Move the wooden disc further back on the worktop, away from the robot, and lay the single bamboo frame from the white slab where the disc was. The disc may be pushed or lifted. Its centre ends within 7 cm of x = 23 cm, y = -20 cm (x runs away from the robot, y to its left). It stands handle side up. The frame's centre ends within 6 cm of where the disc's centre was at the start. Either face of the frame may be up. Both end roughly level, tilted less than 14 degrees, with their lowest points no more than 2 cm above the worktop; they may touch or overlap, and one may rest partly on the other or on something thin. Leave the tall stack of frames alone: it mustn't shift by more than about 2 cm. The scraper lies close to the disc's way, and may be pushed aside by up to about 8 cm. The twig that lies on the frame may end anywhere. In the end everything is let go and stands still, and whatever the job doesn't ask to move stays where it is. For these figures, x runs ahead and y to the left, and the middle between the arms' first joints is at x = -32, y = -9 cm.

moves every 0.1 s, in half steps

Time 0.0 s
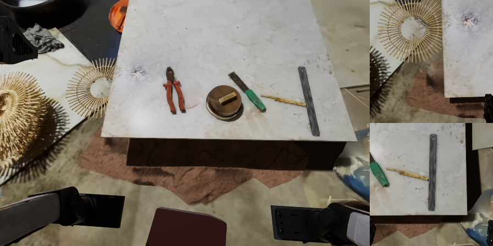C569 R597558301501588547600501496094 L415557316501587549600502495094

R492506503500492500500 L498514501502494496500
R483514508500486500500 L497526502504488492500
R470526513501472502495 L496548505508478484495
R456530521503460500500 L495550509516470478495
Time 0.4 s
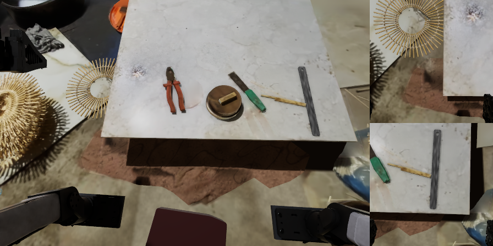C569 R596561301499589545600502499092 L415564315501589546600499499092

R445530527506450501494 L495552514522464473494
R440526531508444501500 L497552522527460469500
R439528532510442503495 L498552530530460467494
R439530532510440503500 L498552534530458467495
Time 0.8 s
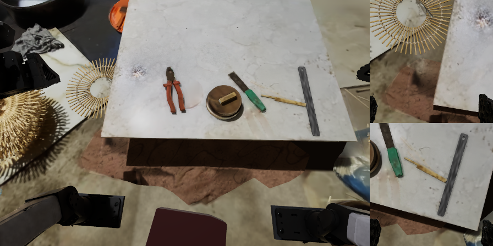C569 R587568304486590542597503525085 L412581313502587549597486521084

R437534533510440503495 L498550537532458466494
R436536534508440504500 L496548538532458466500
R436538534508440504494 L494548538532458466494
R434538533508440504500 L495546539533458467500
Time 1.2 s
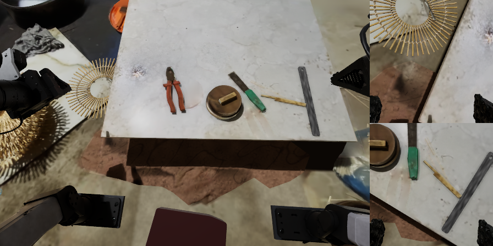C569 R579574309474589537586504550078 L410595314503584555586470541077

R436538532506440505495 L495546539533458467494
R435538530506440505500 L495544539533458467500
R436538529506440505495 L490542540534458469494
R434540526505440506500 L490540543534458469500
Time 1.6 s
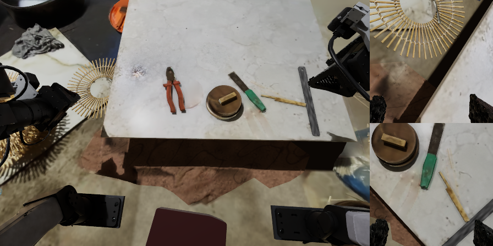C569 R572580314466589530572504569073 L409608314503581559572458554070

R434540523505440506494 L488540544534458469494
R434540523505440506500 L488544544532458470500
R435538520506440508495 L487550543531458468494
R434534523506440508500 L484548542531458468500
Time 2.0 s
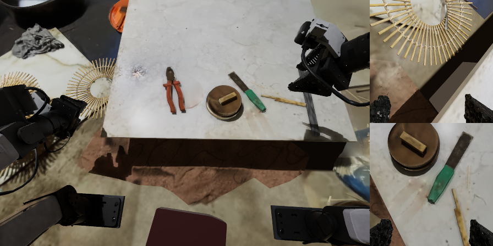C569 R563588317458589518550506586066 L408622314500576565552445565063

R434532523507440510494 L481544545532456470494
R434526526507440510500 L478540547535456473500
R434524526507440510495 L478536547536456475494
R435522524507440510500 L475532549537454476500
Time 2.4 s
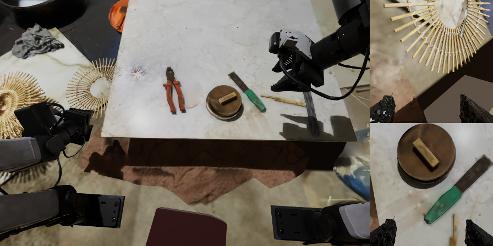C569 R555596322454588506524506597059 L408638314499575567528436572056

R433526518505440509495 L472524552537456479495
R436528512502440509500 L470518553539456482500
R453516498497456510500 L475490552537468492500
R458514492495460509500 L478482547535474493500
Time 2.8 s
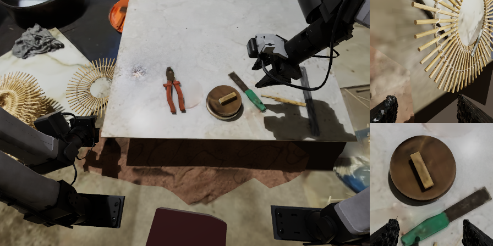C569 R545602329452588497496501600055 L406650315493571570503430571051

R462512486492462509500 L480478546532478496500
R459514489490462507500 L484496532524480495500
R461518482488466507493 L488498524519484495500
R467514477486470505493 L489486529519488498500
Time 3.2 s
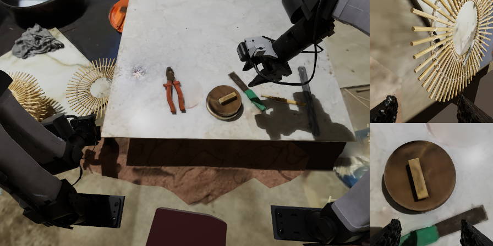C569 R540606332453588491480499598050 L405653316490567573494426567051

R472508476486476505500 L488482530518490501500
R475504477486478505500 L491484527516492501500
R476504475486480505500 L491490522511494501500
R479506476486482505500 L493490520510496503500
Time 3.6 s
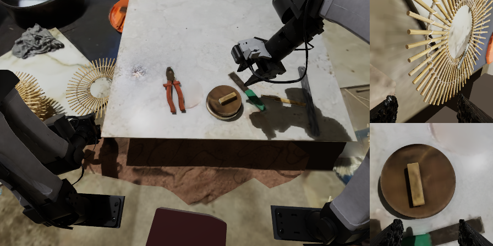C569 R537607333454588488472498596048 L404653317488565575491424564051

R479508476485482504500 L493488520510496503500
R482504476485486504500 L493488518510498503500
R485502474484488505500 L495490516507498502500
R490498470484492505500 L497490515507498502500
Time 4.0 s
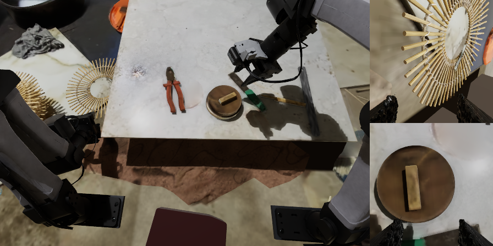C569 R536609333454588485466498594048 L404652318487563576491423563051

R492496470484494505500 L497492512505498504500
R492496470485496504500 L498494507
R491496472485496504500 L498498504
R493498475485498504500
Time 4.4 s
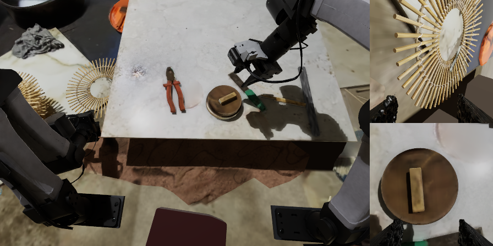C569 R535608332454587483464500593048 L403651320486562577491421561051

R494498479487498503500
R498500484491498502500
R500498490
R499498496
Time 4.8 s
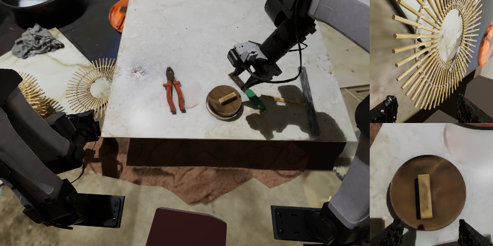C569 R534609330453585478463504593048 L403651320486562578491421561051

hold
hold
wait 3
R493512498 L495530504494500499500
R487524493 L493558510489498499500
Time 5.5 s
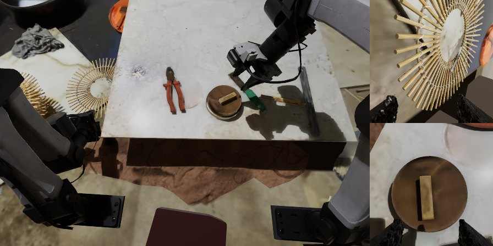C569 R534609329453585477463505593048 L403654320486563576491422562051

R479538486 L488574514488498497500
R475546487 L488568514489498499500
R472542494507504500504 L490550510492498499500
R473536501511506501500 L492536506
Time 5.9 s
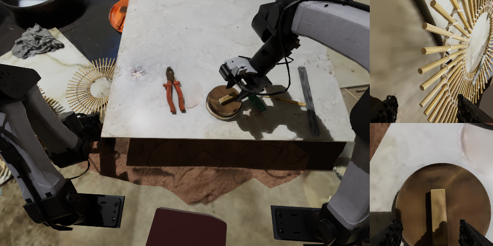C569 R530618324455585472460509591051 L402664323486567573490426566051

R476528505512506503500 L493522513498498501500
R482522509512506503500 L492514519501498502500
R484514515514506505500 L492504529506498501500
R485514514512506503500 L494502532506500501500
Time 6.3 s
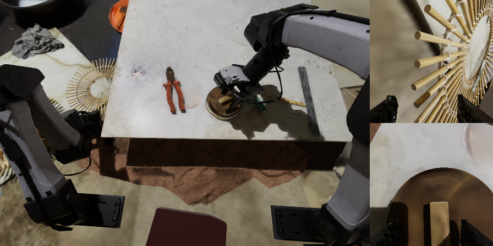C569 R528623323455585473460508591052 L400666327485565574490424564051

R486516511510506503500 L496504531506500501500
R486518508510506503500 L495506529506500501500
R490520507508506501500 L497508520
R495524506507506500500 L497506512
